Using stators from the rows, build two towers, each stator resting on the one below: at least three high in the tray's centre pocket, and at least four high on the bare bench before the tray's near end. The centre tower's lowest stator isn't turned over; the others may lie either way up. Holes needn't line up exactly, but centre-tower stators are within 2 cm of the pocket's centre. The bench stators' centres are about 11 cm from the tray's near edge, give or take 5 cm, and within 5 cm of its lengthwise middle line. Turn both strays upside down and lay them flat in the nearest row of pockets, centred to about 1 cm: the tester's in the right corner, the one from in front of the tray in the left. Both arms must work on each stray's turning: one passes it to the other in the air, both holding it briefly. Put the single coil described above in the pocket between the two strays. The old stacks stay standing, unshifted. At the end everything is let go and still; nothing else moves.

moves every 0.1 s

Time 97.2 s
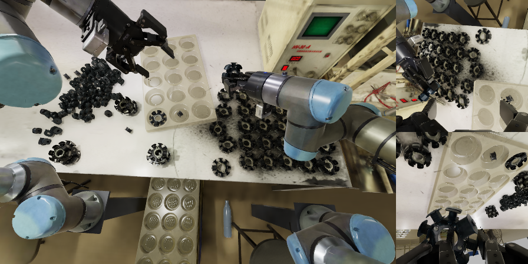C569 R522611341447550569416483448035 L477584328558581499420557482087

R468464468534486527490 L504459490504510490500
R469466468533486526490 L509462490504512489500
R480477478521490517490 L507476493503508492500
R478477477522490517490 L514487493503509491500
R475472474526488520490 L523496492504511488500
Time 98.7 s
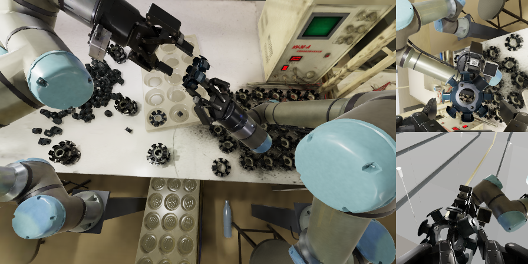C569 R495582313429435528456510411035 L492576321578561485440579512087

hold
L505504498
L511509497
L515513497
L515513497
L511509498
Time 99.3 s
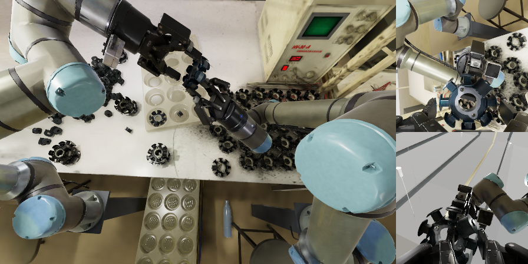C569 R495582313429435528456510411035 L497580320578561485440579512087

L507507498
L505505499
L505505499
L506505499
L505505499
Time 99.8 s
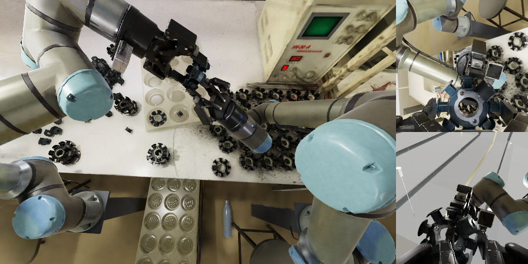C569 R495582313429435528456510411035 L500582319578561485440579512087

L504504499
L503503500
L501502500
hold
hold
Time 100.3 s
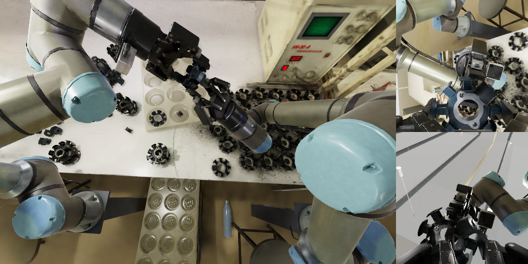C569 R495582313429435528456510411035 L501583319578561485440579512087

hold
L500500500500500500460
L500500500500500500460
L500500500500500500460
hold
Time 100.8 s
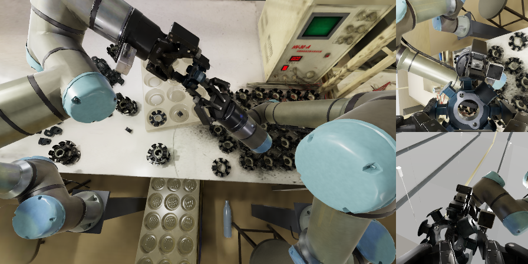C569 R495582313429435528456510411035 L501583319578561485440579512086

hold
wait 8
R500500500500500500514
R500500500500500500506
R500500500500500500506
hold
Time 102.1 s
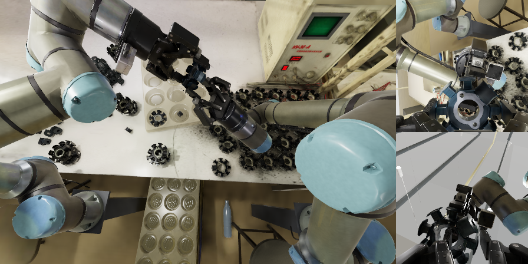C569 R495581313429435528456510411042 L501583319578561485440579512086

R505505498 L496497501
R510510496 L492494502
R522517495494502499540 L482486504
R529521496488504498540 L476478504
R537517500475510496540 L476485507500500501490
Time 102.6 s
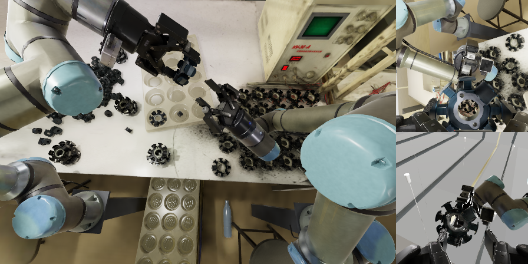C569 R503587311429440537453502412061 L494579320577561485440579512086

R537511504467514495532 L481496508500500503490
R539509506460517493520 L493518511501500507490
R538510505460516493508 L501531512502499509490
R536516501460516493500 L508548515502499513490
R532521497460516494500 L509557517501499515490
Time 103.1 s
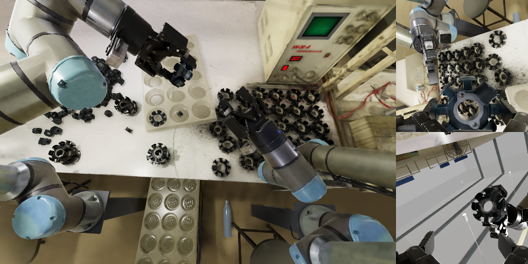C569 R520593313441483579431459440087 L492591326568572487429570512086

R526533490459517494500 L510564519501499517490
R521539486459517494500 L510562519502499516490
R513552479459516493500 L510562519502499516490
R508558476460516493500 L509562519502499516490
R502565471461516494500 L510562520502499517490
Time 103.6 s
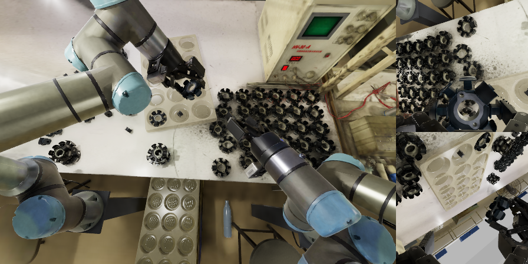C569 R528615305465544583417444495087 L496621334547588490413548513086

R499567469462516494500 L510562519502499517490
R497569468463515494500 L510562519502499517490
R496569468463514494500 L510563519502499516490
R496570467463515494500 L510563520502499516490
R496570467463515494500 L510563519502498516490
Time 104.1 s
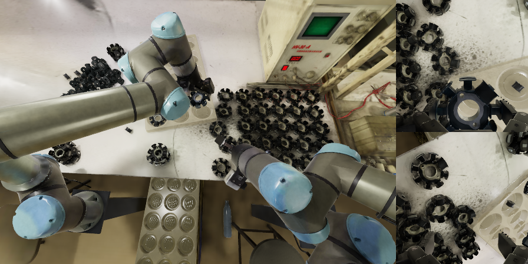C569 R526646290488587547418464545087 L501650343522597494403523512086

R496569467463515494500 L510562519502498517490
R496569467463515494500 L510561519502499517490
R497562472470512495500 L508554515501499513490
R498557479477510496500 L505548510501499508490
R499540489488505498500 L503532504500500503490
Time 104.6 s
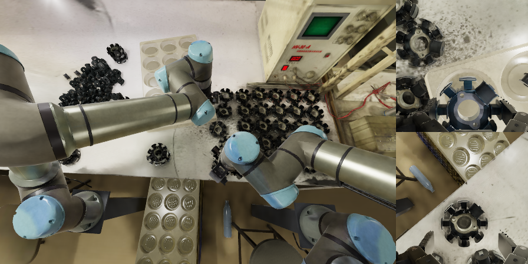C569 R524675278499600503429497570087 L504675350502600497401502511086

R500528495494503499500 L502521502
R500512499 L501509500
R501507498 L500505500
R501502499 L500501500
R501502499
R501502499
R501502499
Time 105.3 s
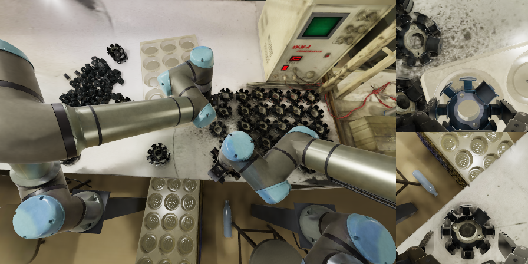C569 R524679277499600500430499571087 L504679350502600497401502511086

hold
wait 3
R499504500 L499504501501499501490
R498507500 L498508502
R497510501 L498510501
R497510500 L499508500
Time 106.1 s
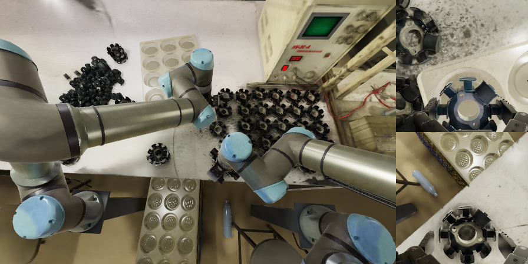C569 R524682278499600500430500571087 L504681350501600498401501510086

R498508500 L499506499
R499505499 L500506500
R500503500 L500505500
R500503500 L500504500
R500504500 L500501500500500500514
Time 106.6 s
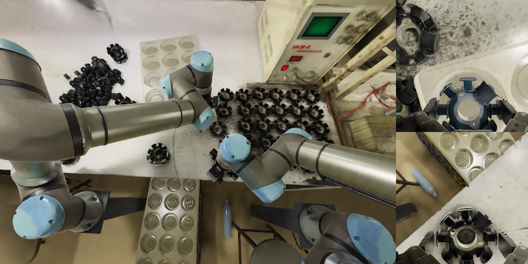C569 R523684278499600500430500571087 L504683350501600498401501510086

R500504500
R500503499 L500499499
R500503500
R500503500 L500492500
R499504500 L500485500
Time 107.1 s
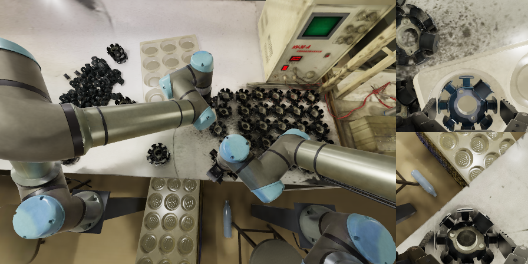C569 R523686278499600500430500571087 L504683350500600498401501510088

R500503500 L503470503500502500500
R500503499 L505460505500505500500
R500503499 L518469513501516500500
R500504500 L528485519501525500500
R500501500500499499460 L541500528501536500500
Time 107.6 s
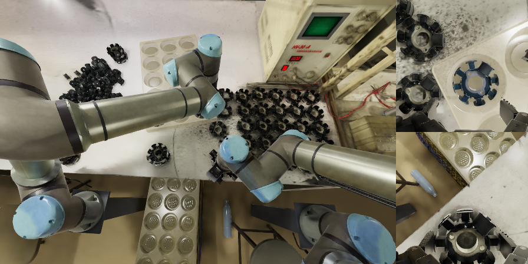C569 R523688278499600500430500571086 L511672355500600498406500533088

R500497500500499499460 L546504531501541500500
R499495500500500499460 L549506534501544500500
R498491501500500500460 L549506533501544500500
R498492501500500500460 L542511528501537501500
R500495500 L534516523501531500500
